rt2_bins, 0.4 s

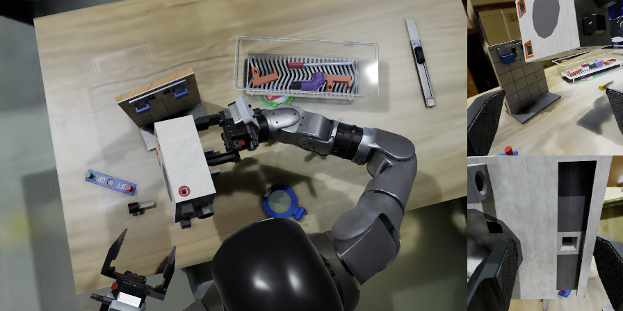R 258 17 195, 20 96 21, 96 -15 -22, 54. L 148 154 149, 65 -74 14, -72 -67 -20, 82. Camera 100 19 931, 15 -8 -99, -46 -89 0

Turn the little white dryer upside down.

0 130 126 132 140 138 120 213 137 120 138 125 112 127 0
